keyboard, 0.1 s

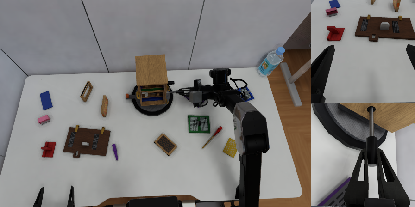R 109 813 436, -88 41 26, -7 -64 77, 14. L -344 778 32, -6 15 99, 100 4 6, 97. Camera 879, -1 91 42, 100 1 0

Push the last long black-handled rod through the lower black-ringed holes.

R> a2 x14
